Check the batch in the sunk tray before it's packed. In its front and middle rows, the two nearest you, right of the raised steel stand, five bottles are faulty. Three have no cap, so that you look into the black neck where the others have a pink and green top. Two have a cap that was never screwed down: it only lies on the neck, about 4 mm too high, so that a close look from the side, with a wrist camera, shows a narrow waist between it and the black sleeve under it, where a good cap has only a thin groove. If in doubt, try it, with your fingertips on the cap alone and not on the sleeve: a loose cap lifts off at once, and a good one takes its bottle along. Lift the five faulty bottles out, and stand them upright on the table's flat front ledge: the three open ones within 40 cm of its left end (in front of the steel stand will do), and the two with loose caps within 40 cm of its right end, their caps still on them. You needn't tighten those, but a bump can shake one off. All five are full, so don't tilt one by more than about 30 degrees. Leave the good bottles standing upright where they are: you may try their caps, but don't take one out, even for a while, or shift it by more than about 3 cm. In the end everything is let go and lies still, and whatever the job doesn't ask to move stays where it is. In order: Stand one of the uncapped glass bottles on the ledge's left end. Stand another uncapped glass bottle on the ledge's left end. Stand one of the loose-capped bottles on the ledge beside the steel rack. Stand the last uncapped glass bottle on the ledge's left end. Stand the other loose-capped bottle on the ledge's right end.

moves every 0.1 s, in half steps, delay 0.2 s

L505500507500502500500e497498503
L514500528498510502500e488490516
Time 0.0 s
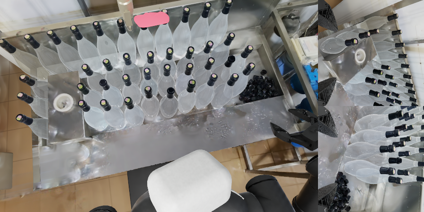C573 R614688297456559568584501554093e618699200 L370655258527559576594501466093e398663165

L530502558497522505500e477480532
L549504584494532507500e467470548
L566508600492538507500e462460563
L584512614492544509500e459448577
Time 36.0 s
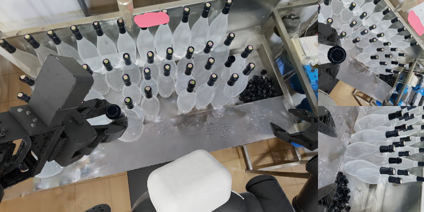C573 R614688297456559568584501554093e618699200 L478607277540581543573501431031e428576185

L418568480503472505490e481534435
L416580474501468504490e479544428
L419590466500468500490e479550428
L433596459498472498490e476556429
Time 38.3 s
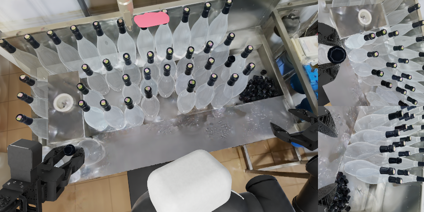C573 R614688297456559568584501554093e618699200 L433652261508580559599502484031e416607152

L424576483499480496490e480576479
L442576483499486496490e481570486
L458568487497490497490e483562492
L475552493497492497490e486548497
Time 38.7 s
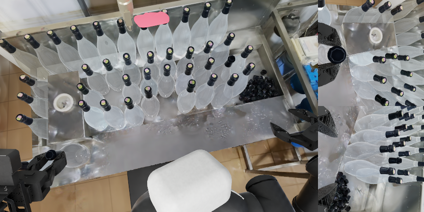C573 R614688297456559568584501554093e618699200 L417664259500580560600501498031e412619149

L488534497e490530500
L498516498e497516497
L500504498
hold
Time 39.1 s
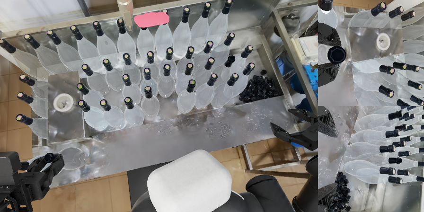C573 R614688297456559568584501554093e618699200 L412673258498581558600499504031e410627148

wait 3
L502504500498500502490
L502506500494500499490
L500508500494500499490
L498504500496500499490
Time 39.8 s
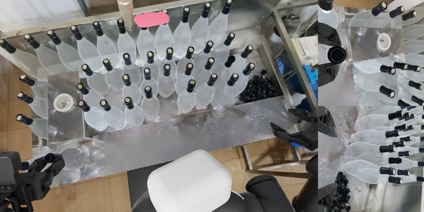C573 R614688297456559568584501554093e618699200 L412674258499582557600499503031e410627149

L496504499
L498506500e506486499
L498508500e507488497
L498508498
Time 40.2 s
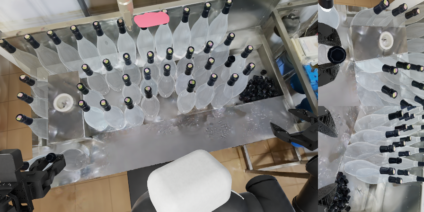C573 R614688297456559568584501554093e618699200 L412675258499583556600499503031e409625149

L498508500
L500508500
L500506500
L500508500
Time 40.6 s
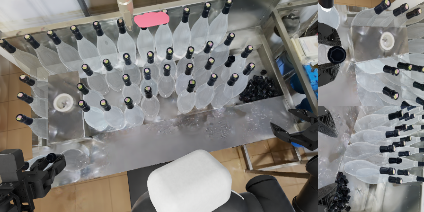C573 R614688297456559568584501554093e618699200 L412676258499583555600499503031e410625149

L498508500
L500508500
L500506500e505492497
L500506500e507490497
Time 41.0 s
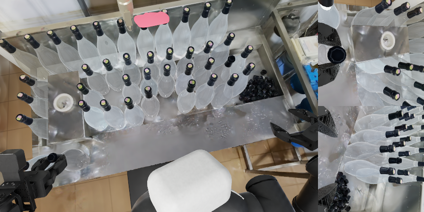C573 R614688297456559568584501554093e618699200 L412678258499583555600499503031e410625149

L498508498
L498510498
L500500500
L500500500500500500490
